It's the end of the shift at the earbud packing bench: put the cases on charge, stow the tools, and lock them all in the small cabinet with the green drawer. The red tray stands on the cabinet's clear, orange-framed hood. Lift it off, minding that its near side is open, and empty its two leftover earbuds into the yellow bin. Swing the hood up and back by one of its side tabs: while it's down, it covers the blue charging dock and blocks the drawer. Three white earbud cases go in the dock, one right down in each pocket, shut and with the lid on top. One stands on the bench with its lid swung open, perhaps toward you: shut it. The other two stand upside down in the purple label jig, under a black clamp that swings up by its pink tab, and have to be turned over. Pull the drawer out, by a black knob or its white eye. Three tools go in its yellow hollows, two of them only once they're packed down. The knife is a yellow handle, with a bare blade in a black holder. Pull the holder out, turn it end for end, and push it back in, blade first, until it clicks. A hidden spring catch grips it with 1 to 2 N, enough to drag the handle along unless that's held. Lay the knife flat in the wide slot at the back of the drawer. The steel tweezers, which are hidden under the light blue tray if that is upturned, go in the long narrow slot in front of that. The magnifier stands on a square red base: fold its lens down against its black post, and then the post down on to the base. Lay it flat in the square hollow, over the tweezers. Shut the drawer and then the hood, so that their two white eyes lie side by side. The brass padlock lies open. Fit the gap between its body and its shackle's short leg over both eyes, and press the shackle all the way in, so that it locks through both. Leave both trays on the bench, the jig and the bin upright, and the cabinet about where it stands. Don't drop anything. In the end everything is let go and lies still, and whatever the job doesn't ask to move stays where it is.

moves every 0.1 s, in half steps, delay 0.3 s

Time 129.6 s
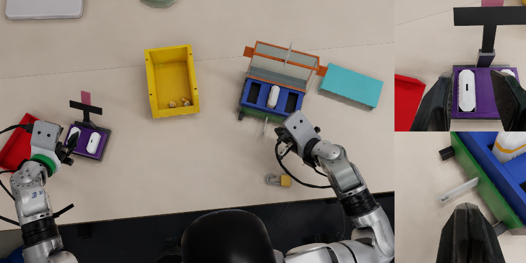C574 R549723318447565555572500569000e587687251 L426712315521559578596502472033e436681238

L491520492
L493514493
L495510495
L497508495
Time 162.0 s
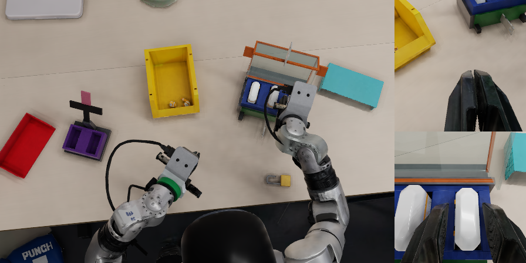C574 R561718337522562575596500472033e570696266 L502707300549551571582501443000e452700243

hold
R500480498 L506500511502500498500
R499462496 L512498521504500499500
R508458489 L523496537507498497500
R519464485 L530496544507498495500
R523488484 L535498553509498496500
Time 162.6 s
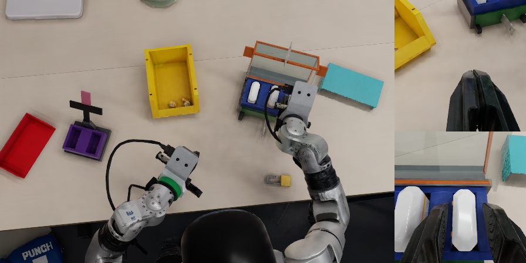C574 R561715337524561575596498471033e571696266 L502707302549550572582501443000e453700245

R517510487 L533500559509496496500
R507514493 L537498562509496496500
R504508499 L539498560509498496500
R502506498 L537498562509498498500
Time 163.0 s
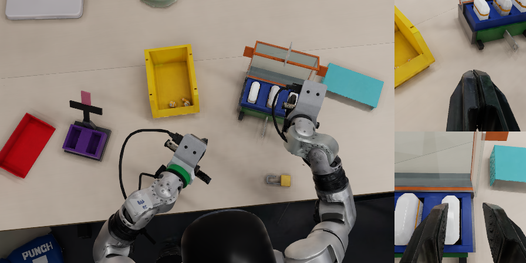C574 R565712334523562575596499472033e573695265 L508706310549545574583500445000e457700250

R503502496 L537498562509498498500
R500476498498496500500 L537498564509496498500
R498450502500490500500 L539498562511496496500
R491426506504480503500 L530498555511496498500
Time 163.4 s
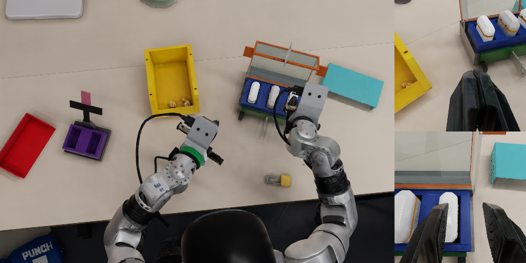C574 R565712334522561576596500472033e574694265 L515706321549540577584500446000e463699256

R488420510507472503500 L527496548511498498500
R486426510507470503500 L523492539509500498500
R483428513507468505500 L522492535509500498500
R481426515507466505500 L520492534508500500500
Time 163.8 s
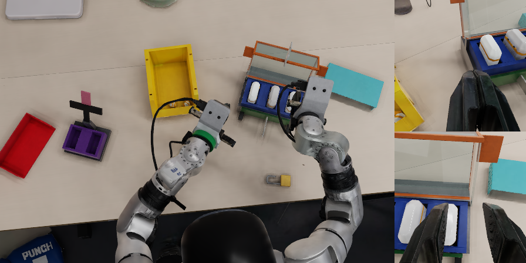C574 R565701336517559579598498480033e576689268 L520707331548536580586500449000e470697261

R485438513505470505500 L519492530506500499500
R479446524506466503500 L517492528
R474448540507462503500 L519492526
R488466532506476501500 L515490519
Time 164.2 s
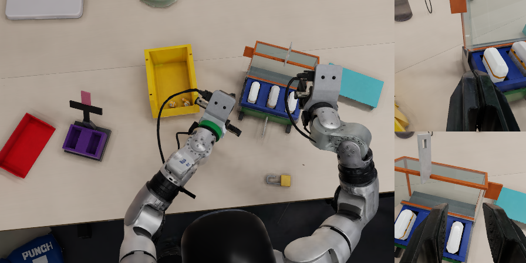C574 R561687339498553585600500503033e580680271 L524707337548533581586500450000e474695265

R484498540502478498500 L508490510
R471514556504474501500 L506488503
R476510563508476500500 L508486502506502501500
R483532558506484499500 L508486502506502501500
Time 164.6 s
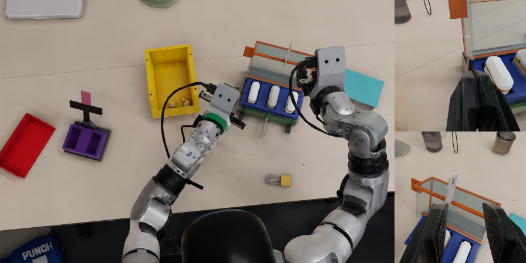C574 R557681344483551584598501520033e579675275 L525708340547534581587499450000e476693266

R484552550504490499500 L508486502506502501500
R485554548504494501500 L506488501
R484544550 L504492501
R485530556 L502494500
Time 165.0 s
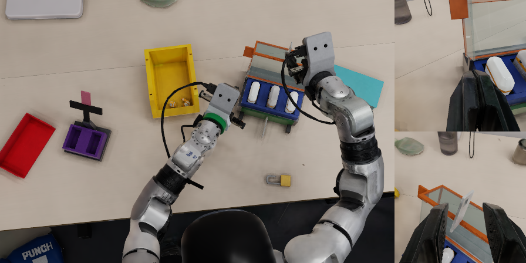C574 R552687354472549583595500532033e576674278 L525707340547533582587500450000e476693266

R492520539 L502496500
R506508520
R497490481
R484476456
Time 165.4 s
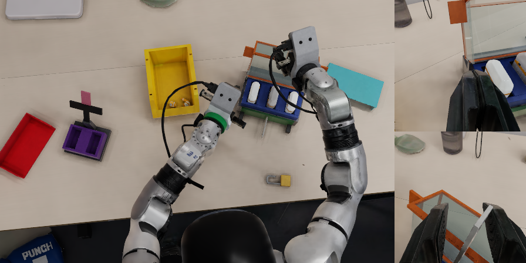C574 R549695362471548583594500533033e572676280 L526706340548532582586501449000e476693267

R472470432
R467464427503496505500
R471464448505496507500
R470476445503496507500
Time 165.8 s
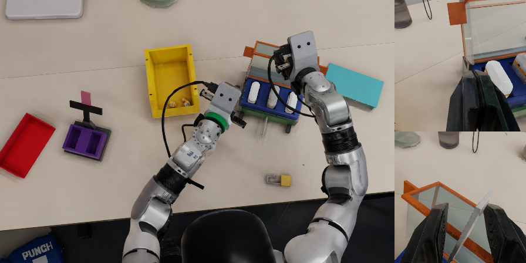C574 R549695356473549583595498532033e573677279 L526706340548532582586501449000e476693267

R467484437505496507500
R471484448505496507500
R473494452503496507500
R473500458502496509500
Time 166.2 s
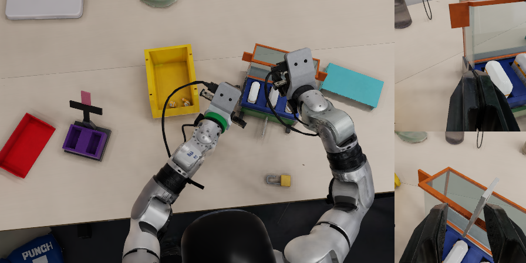C574 R546693344475549583595496531033e577682273 L526706340548532582586501449000e476693267

R472504456502494509500
R474502465501494506500
R479504472501496506500
R480502476500496508500
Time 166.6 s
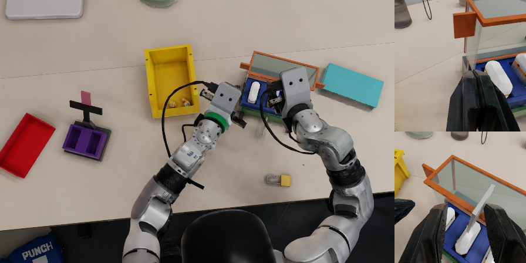C574 R544695338475548584595496531034e578686269 L526706340548532582586501449000e477693267

R481500480502496509500
R483500484500496508500
R482498486502496509500
R483500484500496508500
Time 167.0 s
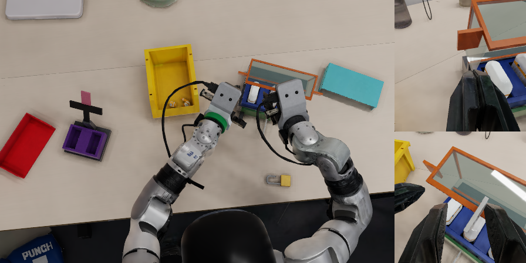C574 R543697333475549584595496531034e578689267 L526706340548532582586501449000e477693267

R483500484500496508500
R486498489501496506500
R493496495
hold
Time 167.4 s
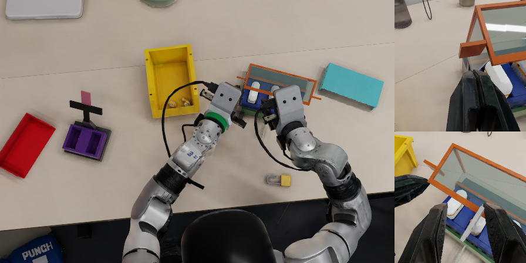C574 R541698331473548584595497532034e578690265 L526706340548532582586501449000e477693267

hold
hold
R505476487499500504508
R507456473499500504508
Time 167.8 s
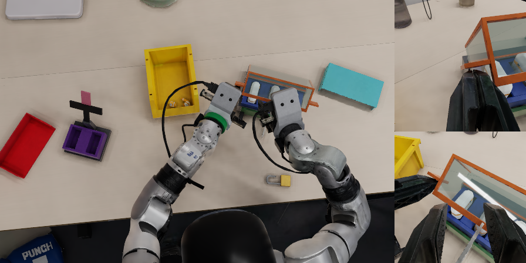C574 R540698330472547583594498533034e579690265 L526706340548532582586501449000e477693267

R510456457496486499505
R512464449494474497500
R516488448493464493500 L498514491
R511508451491458492500 L495526483
R519518453494458491500 L496536479
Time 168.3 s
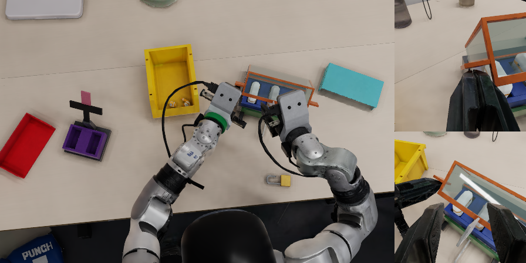C574 R542691325467549581592498539041e582687263 L526706340548532582586501449000e476693266

R529522455496460487500e536472438 L496536479
R532524451496460487500e540462428 L497538485
R523514454500456490500 L498538487
R521512455502454492500 L499542494
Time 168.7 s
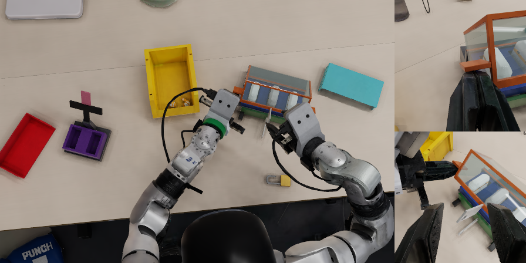C574 R545695314449556565578499562041e587683255 L525712337548532582586501449000e476696264

R526518452500456490500 L499546496
R529528453500456490500 L502544500
R529536453498456489500 L504542503
R529550457498458489500 L497532495
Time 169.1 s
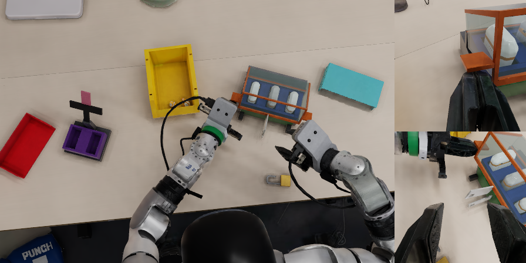C574 R548700304436561546558499581041e592678244 L524719336547532582586501450000e476698261

R525564454496458489500 L490520486
R521552467496472491500 L495506485
R518552471495476493500 L494500478
R515554472495480493500 L491498474
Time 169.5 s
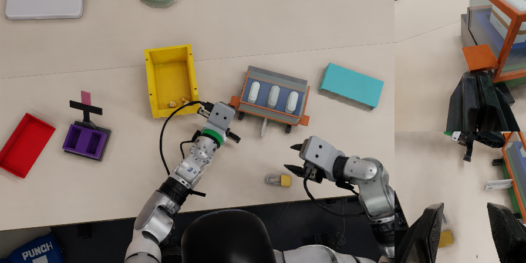C574 R552707296429565528534497594041e593676238 L524725335547532582587501450000e477699260

R517556475495480493500 L487498473
R514550478495482495500 L495496475
R511534484494490497500 L497500481
R509530485494492497500 L500504488
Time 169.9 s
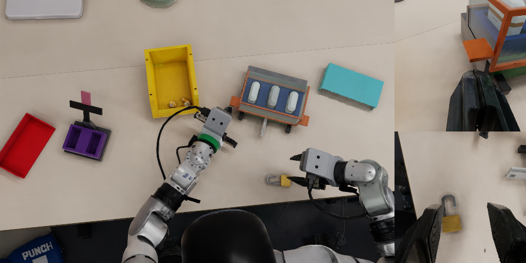C574 R554715291429568517520497598041e592678238 L522724332548531582586502449000e474701257

R509526487496494497500 L500508492
R508526489496494497500 L499510494
R508524489496494497500 L499510494
R508522491496494497500 L499510494
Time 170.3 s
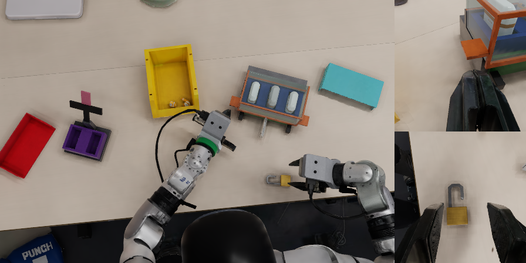C574 R555720289429569511513498599041e592680239 L521722331548530582586503449000e472702256

R508522491496496497500 L501508496
R508522489496496497500 L500506498
R506518491
R505512493
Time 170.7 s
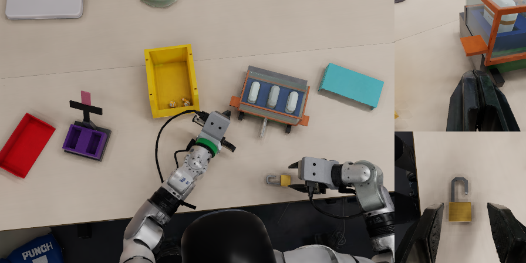C574 R555723288429570508509499600041e591681239 L521723330548531582586502449000e472702256

R505506495
R505504497
R505504497
R505504497
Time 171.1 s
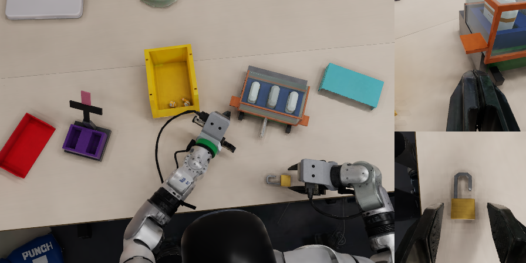C574 R556725288429570506508499600041e591681239 L521724330548532582586502449000e472702256

R503504496
R501504496
R500502498
hold
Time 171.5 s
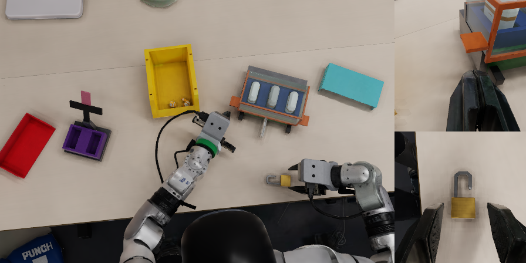C574 R556725287429571506508500600041e591681239 L521724330548532582586502449000e472702256

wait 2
R498512500
R496520499
R496524501
R496518501
